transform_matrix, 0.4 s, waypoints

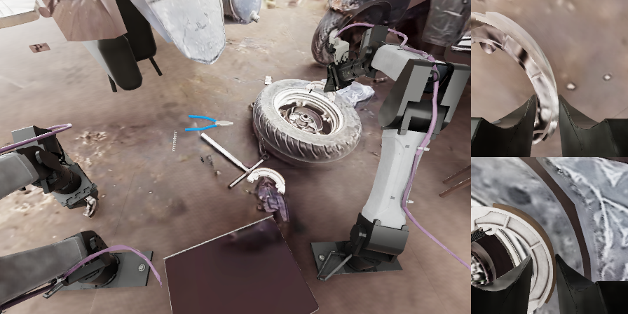R 588 -406 116, 69 27 -67, 46 -88 12, 24. L 183 410 28, 30 28 -91, 68 -74 0, 23. Camera -81 10 551, 61 -5 -79, -5 -100 2
right matrix: 0.558 0.462 0.689 0.588 0.391 -0.879 0.272 -0.406 0.732 0.117 -0.671 0.116; gripper: 0.024
left matrix: 0.673 0.675 0.301 0.183 0.616 -0.738 0.276 0.410 0.409 0.000 -0.913 0.028; gripper: 0.023

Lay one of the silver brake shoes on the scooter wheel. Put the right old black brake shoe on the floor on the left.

right matrix: 0.551 0.464 0.694 0.589 0.393 -0.878 0.274 -0.405 0.736 0.122 -0.666 0.119; gripper: 0.000
left matrix: 0.672 0.674 0.306 0.185 0.614 -0.739 0.278 0.411 0.413 0.001 -0.911 0.029; gripper: 0.000
